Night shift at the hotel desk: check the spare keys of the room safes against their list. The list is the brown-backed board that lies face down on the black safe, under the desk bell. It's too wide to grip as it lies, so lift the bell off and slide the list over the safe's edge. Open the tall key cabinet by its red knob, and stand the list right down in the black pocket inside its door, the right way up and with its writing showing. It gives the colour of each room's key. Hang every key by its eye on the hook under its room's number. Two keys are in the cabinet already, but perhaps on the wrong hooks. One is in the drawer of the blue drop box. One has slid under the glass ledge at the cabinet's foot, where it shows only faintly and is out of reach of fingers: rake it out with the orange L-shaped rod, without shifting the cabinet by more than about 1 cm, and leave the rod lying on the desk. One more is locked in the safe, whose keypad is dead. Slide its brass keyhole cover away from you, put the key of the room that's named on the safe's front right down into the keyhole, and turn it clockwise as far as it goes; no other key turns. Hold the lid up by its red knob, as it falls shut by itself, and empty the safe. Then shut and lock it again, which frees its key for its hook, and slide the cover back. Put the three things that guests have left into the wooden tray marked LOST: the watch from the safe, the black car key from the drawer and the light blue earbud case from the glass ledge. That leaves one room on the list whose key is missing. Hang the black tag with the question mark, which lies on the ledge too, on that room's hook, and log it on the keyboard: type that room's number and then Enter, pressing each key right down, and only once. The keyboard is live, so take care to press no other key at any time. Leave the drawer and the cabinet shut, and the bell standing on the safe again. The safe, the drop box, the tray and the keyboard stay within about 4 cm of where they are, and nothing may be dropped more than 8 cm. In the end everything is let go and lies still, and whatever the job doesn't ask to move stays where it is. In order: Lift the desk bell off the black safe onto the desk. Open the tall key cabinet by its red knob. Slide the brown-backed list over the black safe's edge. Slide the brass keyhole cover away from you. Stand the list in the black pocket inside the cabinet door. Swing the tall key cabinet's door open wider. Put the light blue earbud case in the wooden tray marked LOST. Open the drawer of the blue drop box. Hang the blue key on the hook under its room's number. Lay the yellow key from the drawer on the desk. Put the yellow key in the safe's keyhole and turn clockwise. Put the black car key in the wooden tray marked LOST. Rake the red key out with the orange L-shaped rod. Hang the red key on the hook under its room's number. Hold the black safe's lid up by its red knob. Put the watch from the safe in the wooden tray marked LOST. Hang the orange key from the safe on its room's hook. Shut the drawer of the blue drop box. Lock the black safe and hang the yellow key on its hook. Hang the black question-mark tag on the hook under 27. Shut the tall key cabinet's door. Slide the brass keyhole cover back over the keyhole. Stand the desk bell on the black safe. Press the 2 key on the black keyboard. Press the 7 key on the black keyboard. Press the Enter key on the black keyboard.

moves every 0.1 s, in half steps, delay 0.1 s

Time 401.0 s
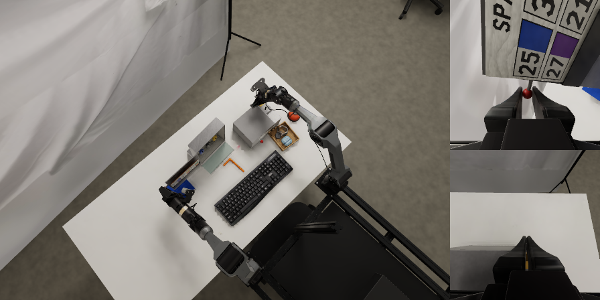C573 R535831420465585540574499567000 L422807296427517566527596505017

R519508474
R524502468
R525504466
R527504465
R524504468
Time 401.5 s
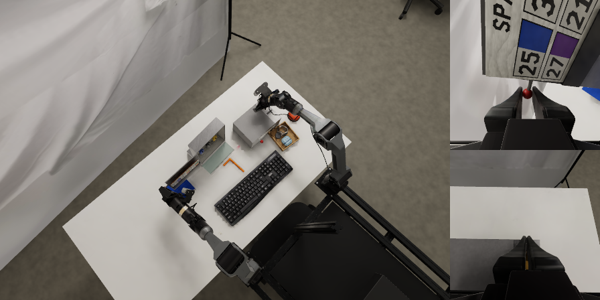C573 R539832415464584540574499568000 L422807296427517566527596505017

R523506472
R515506481
R509506487
R507504490
R507506490
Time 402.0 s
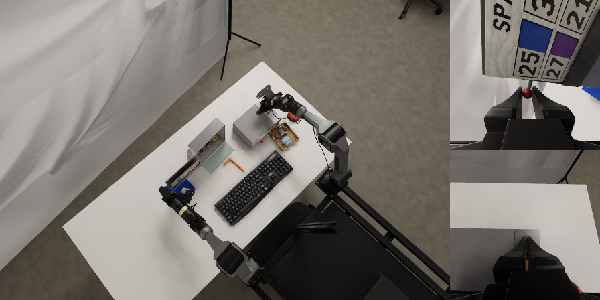C573 R542832412464584541574499568000 L422807296427517566527596505017

R505506491
R505506491
R504488493
R501472496
R525458493494504497534
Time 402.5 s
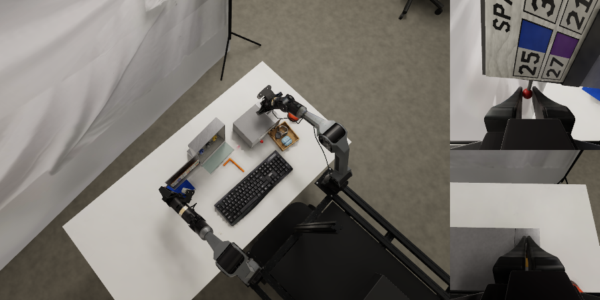C573 R542831411464584540574499568000 L422807296427517566527596505017

R546444494494510497534
R569452492496516499540
R580468489496518499540
R588486483494520497530
R563496487494514497512
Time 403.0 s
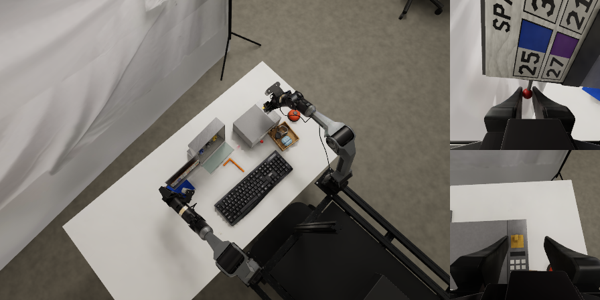C573 R553823410468586540579500562066 L422807296427517566527596505017

R563506487496512496514
R572514487496514496512
R584520485496516496506
R558512493499512499500
R552518496501512499500
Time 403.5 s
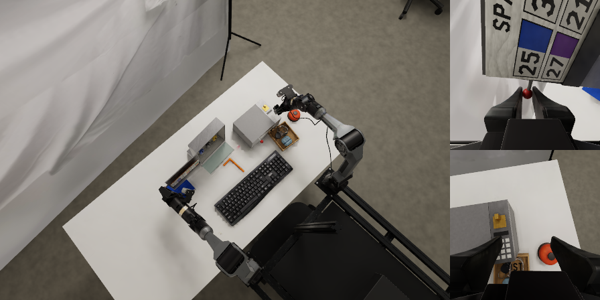C573 R568825406474589538584501554085 L422807296427517566527596505017

R556530494500512497500
R568540494500514497500
R549530496500510497500
R542526498501510499500
R540524498501508499500
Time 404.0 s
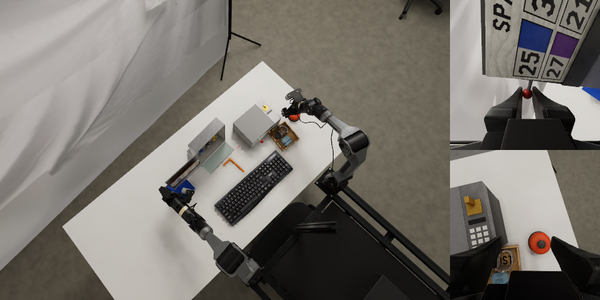C573 R579832404479590538589501546085 L422807296427517566527596505017

R540524498501508499500
R537522498501508499500
R528518499503506500500
R521512500
R517508502503502500500
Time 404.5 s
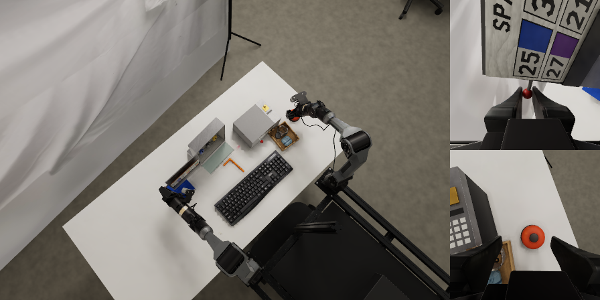C573 R586837403482591538591501541085 L422807296427517566527596505017

R516506501501502499500
R514508499501502499500
R514508499
R514508499500502500500
R513506501
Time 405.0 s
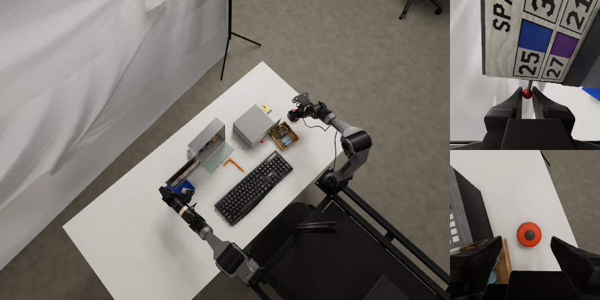C573 R589839403483591538592501539085 L422807296427517566527596505017

R508504500
hold
hold
hold
hold
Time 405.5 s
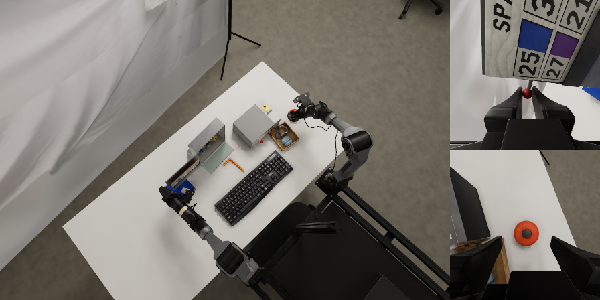C573 R591840403484591538592500540085 L422807296427517566527596505017

R499512504 L515500487500500500504
R496524507 L529502475
R496540510503500500500 L550504459
R496554510 L567502450500502500500
R498552509 L563502455
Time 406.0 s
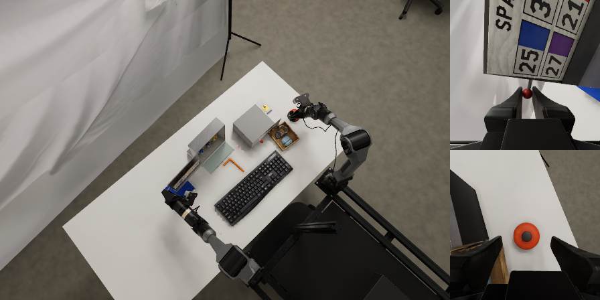C573 R590843404483590540592500539085 L426807292427517566527596505017

R498546509 L567502459499504501500
R496542507 L575502460499506501500
R497538506 L572502465499508501500
R499534504 L578502471499510501500
R500530503 L584502476499512501500
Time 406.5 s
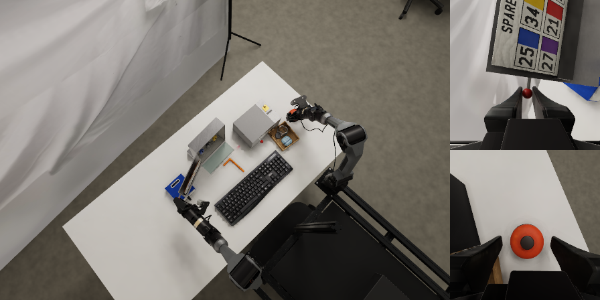C573 R590851406483590540592500539085 L440807283429518568528596505017

R499524501 L577502478500512503500
R500518500 L583500486499516504500
R501514499 L589500492499518504500
R501512499 L583500492497518503500
R501512499 L586500500497522503500
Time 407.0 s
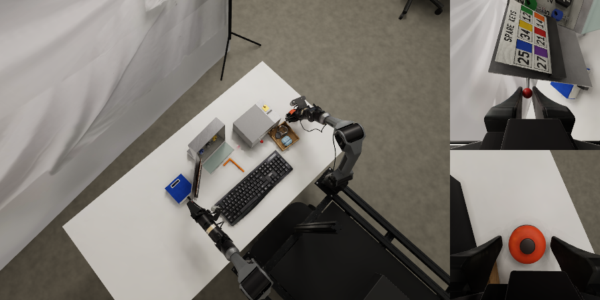C573 R589854406483590540592500539085 L455807280435517574529596503017

R501512499 L591500507499526504500
R503510497 L584500509499524504500
R501510499 L587498517499528504500
R501508499 L592500524499530504500
R501506499 L586498524499530504500
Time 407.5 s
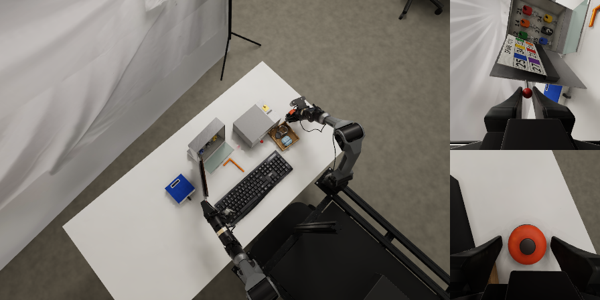C573 R589855406483590540592500539085 L471807281446517582529596499017

R500502500500500500494 L587498533499532504500
R500502500500500500494 L588498540497534506500
R500500500500500500488 L583498540497532506500
R500500500500500500488 L582498547497532506500
R500500500500500500488 L580496554500532506500
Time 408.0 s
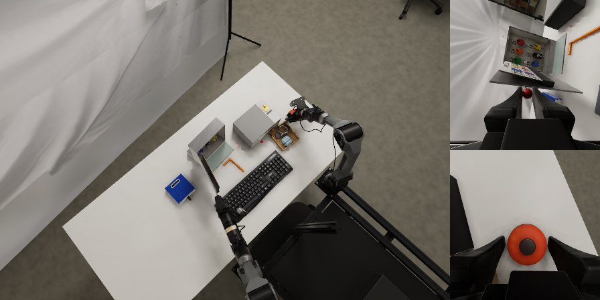C573 R590855406483590540592500539073 L487807288462517591529596494017

R500500500500500500488 L572496552500528506500
R500500500500500500488 L566496558500526506500
R500500500500500500488 L564496564500526506500
R500500500500500500494 L557496560500522506500
R500500500500500500494 L551496566500520506500
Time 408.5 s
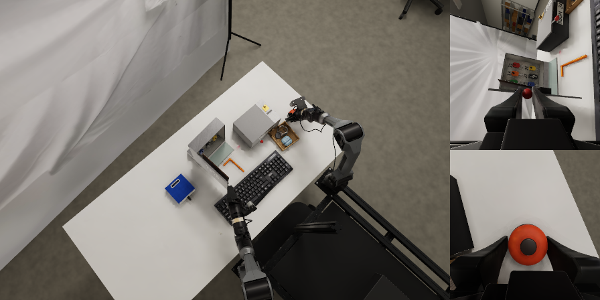C573 R590855406483590540592500539064 L501807300481518597527596488017

R500500500500500500494 L549494571500518506500
R500500500500500500504 L544494567502516507500
L536494570502514507500
L532494578502512504500
L528494574502510504500
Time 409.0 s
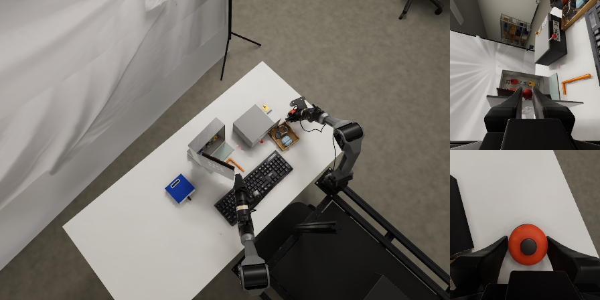C573 R590855406483590540592500539064 L509807313490517598525596485017

L523494575502508504500
L518494578503506506500
L513494574503504506500
L505494578503500506500
L500494581504496504500
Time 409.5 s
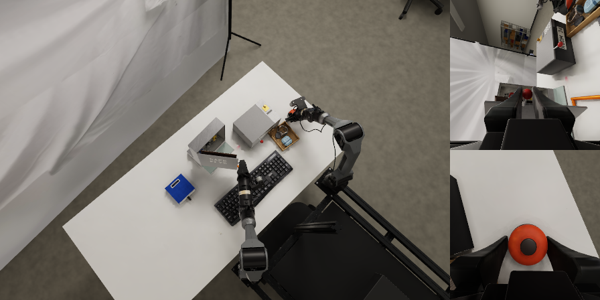C573 R590855406483590540592500539064 L514807329495516599524596485017

L495494574504496504500
L489494574504494504500
L483494579503492506500
L481494572502490504500
L474494571502488504500
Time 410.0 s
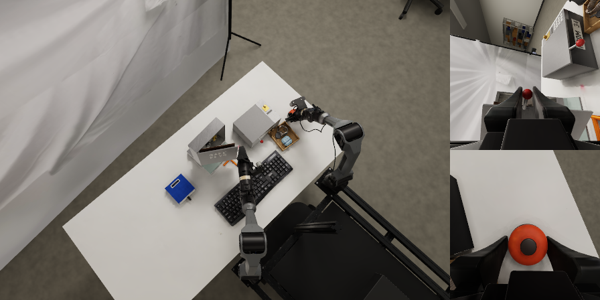C573 R590855406483590540592500539064 L513807345491514599524596489017

L468494574503488503500
L468494568504488504500
L461494564503488506500
L454494566503486506500
L455494559502486504500
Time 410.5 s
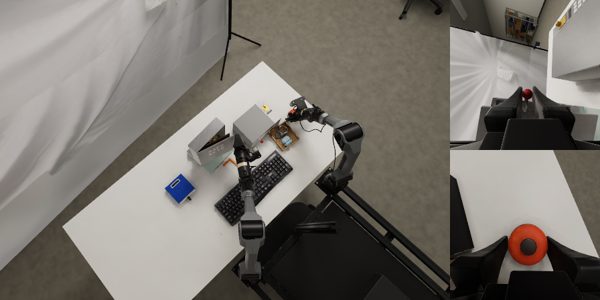C573 R590855406483590540592500539064 L507807360483512598525597493017

L452494553502486504500
L449496551502486504500
L455496540502488504500
L462496530499490504500
L477496517499494504500
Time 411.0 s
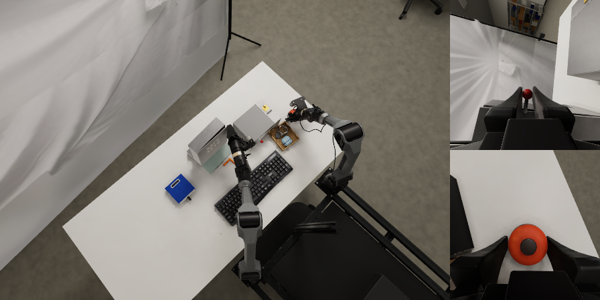C573 R590855406483590540592500539064 L498807371473509596524597497017

L483498509
L487498505
L490498505
L489498503
L489498503
L489498503499500501526
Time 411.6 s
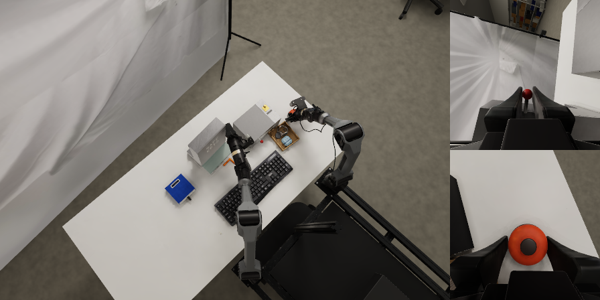C573 R590855406483590540592500539064 L497807373471509595524597498017

L489498503499500501526
L487496502499500501515
L484486499
L484486499
L486488498
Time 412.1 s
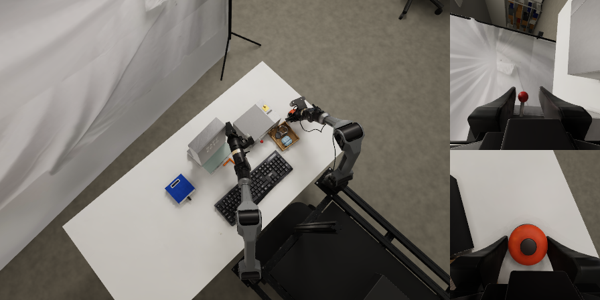C573 R590855406483590540592500539064 L497808373473512596523597495041

L491488486
L493488475
L498490463
L501490460
L504494466
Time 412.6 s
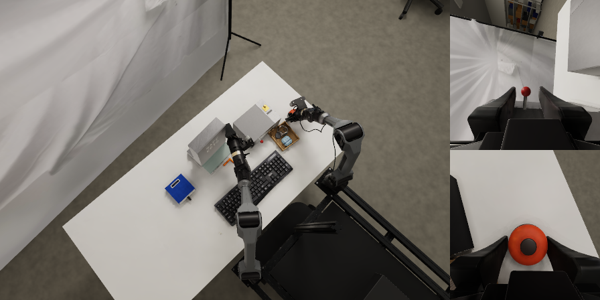C573 R590855406483590540592500539064 L497807370473511596522597495041

L509496473
L512500475
L512502484
L516502485
L518502484
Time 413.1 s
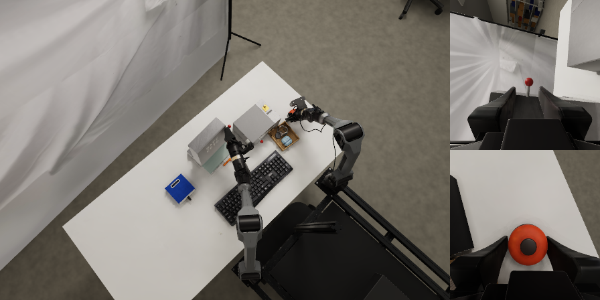C573 R590855406483590540592500539064 L496806365471510595522597497041

L520502481
L523504483
L528508490
L528510496
L530510497
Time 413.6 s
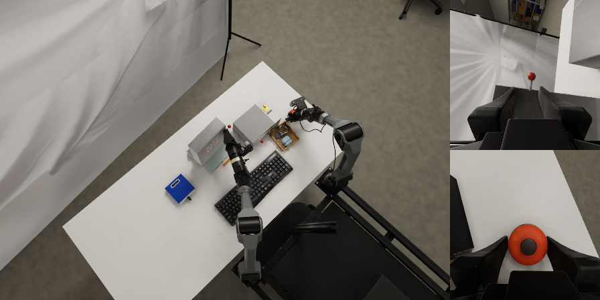C573 R590855406483590540592500539064 L495805363469509595523597498041

L530510497
L523508499
L521504500
L513500501
L507500501
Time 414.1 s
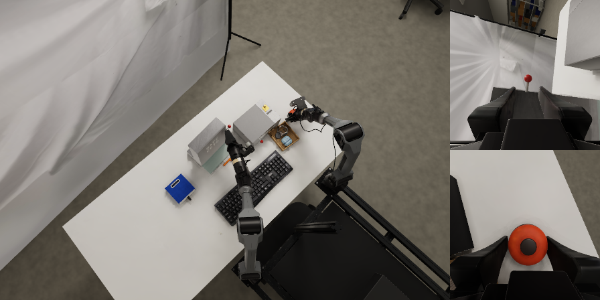C573 R590855406483590540592500539064 L497806362471510595523597497041

hold
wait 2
R499482499 L501504496498502496500
R499466499 L502508491497502489500
R485442492500496500500 L502516483493504478494
R470422492501492499500 L500526479489504471494
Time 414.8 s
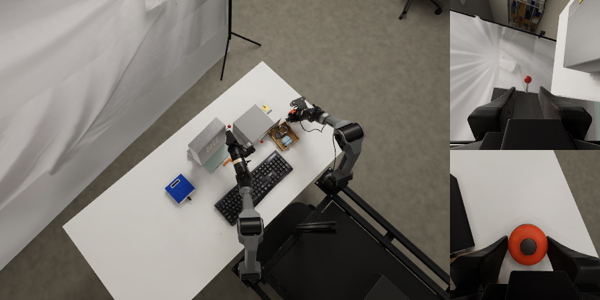C573 R590854405484591538592500539064 L498806361472511595527596497040

R466424496503492500500 L501528482487504472500
R457424494504490501500 L498530479487502472494
R453422490503488503500 L496530475486502471494
R444416487503486503500 L496532472484500470500
R441412484503484503500 L494532471484500470495
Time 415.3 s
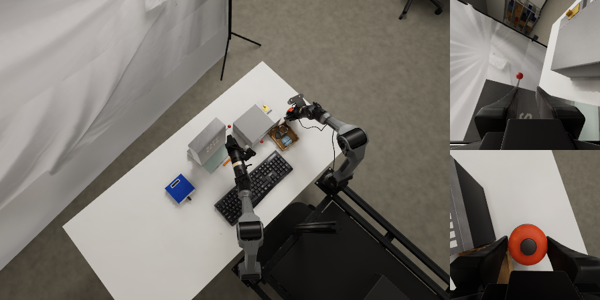C573 R584842403482591537590500545064 L500810357477522595545589491031

R440412483501486501500 L494534468484498470495
R443412483501486501500 L496534466483498468500
R440414480503486503500 L495536463483496468494
R438416479503484503500 L494536462482494470494
R437418478503484503500 L494536462482494470500
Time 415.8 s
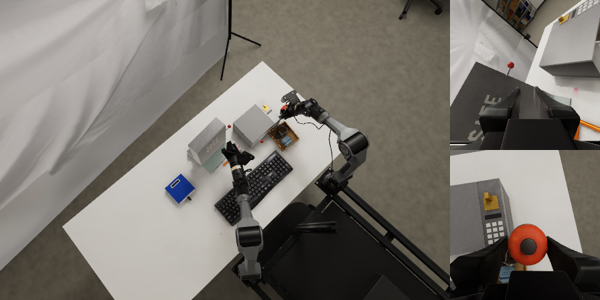C573 R572827400478591535584499554064 L500814351482534592564576484023

R429432474503482503500 L494536459482492470494
R422446470503480503500 L494536456482490470495
R418456469501480501500 L494536456482490473500
R418480469500478503500 L492534455482490473495
R418500469499478501500 L492534452480488471495
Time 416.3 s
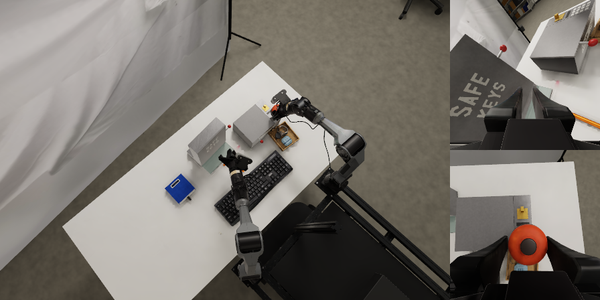C573 R558818394474591533577499564064 L500820343485547587579559482016

R418512469501478501500 L492534452479488473500
R415516469501478501500 L492536449479486473500
R414516470502478504500 L490538445479484473500
R415514474503480506500 L490536445479484476500
R428522481505482507500 L490538437476480473495
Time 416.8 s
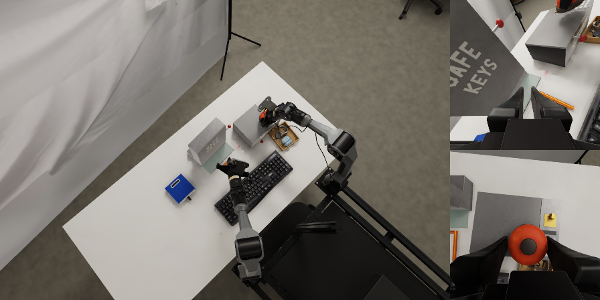C573 R544824388472592527567498574064 L499825333487559580590541484013

R440530486505486507500 L490540428476476470495
R459524492503490506500 L489542420473472467494
R474520496500496506500 L487544416471468466495
R486510495 L487542413472466469500
R488502495 L487542410472466472500
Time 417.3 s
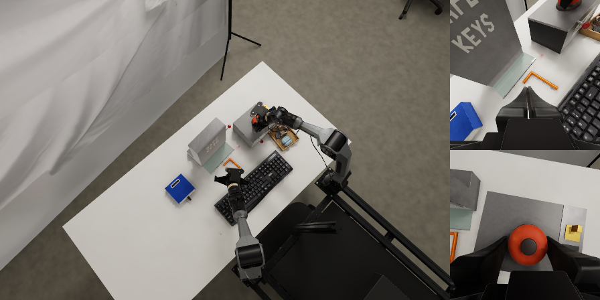C573 R536831386468591527562498579064 L498831319488573568598520497000

R491504495 L487540407470464473500
R493504493 L487538404471464476500
R494504492 L485536403472462477500
R495504493 L485534403471462479500
R495504493 L490526431478474485500
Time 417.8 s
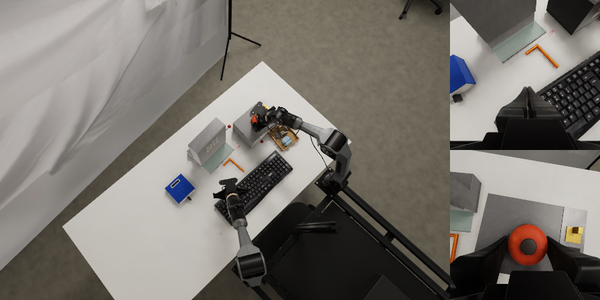C573 R535831386467590527562499579064 L496837301486585551598504520000

R495504493 L490522434480474490500
R495504493 L491520435481474491500
R497504494 L490520434481474491500
R498502496 L490526442483480492500
L492530455484484494500
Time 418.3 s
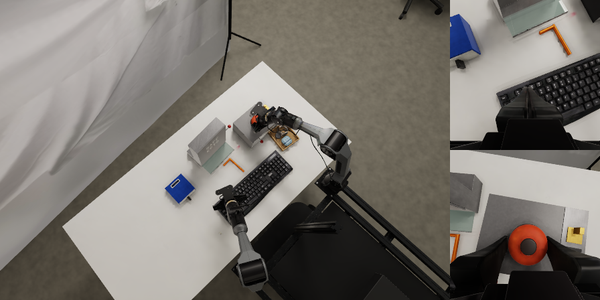C573 R535831386467590527562499579064 L495840289485591540593499538000

L494530465487488496500
L493528469489490498500
L495522476490494499500
L495522482493498499500
L495526487493498499500
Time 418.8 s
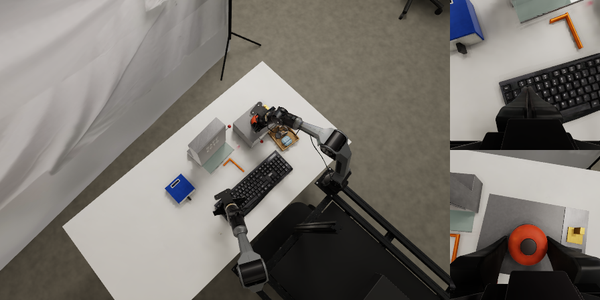C573 R535831386466590527562499579064 L495843284484592535590499544000

L495530490493500499500
L495530493
L495524493
L495518493
L495514493
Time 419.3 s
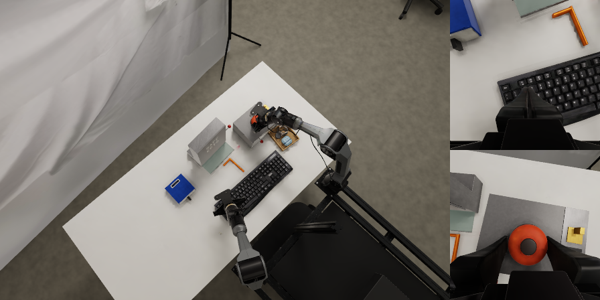C573 R535831386466590527562499579064 L495846284484593534590499544000

L497514492
L495514490
L495514490
L495510493
L498504496
